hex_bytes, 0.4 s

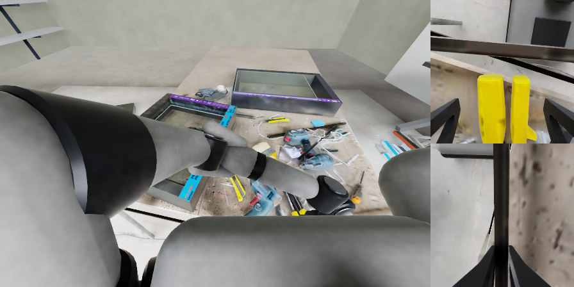R 542 553 92, -26 97 -1, -4 0 100, 12. L 322 540 132, 3 99 -14, -99 2 -12, 76. Base. Camera 588, 0 71 70, 100 0 0

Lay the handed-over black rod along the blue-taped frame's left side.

8C98626147FC802801FFF7068B74618188027D322E800800800
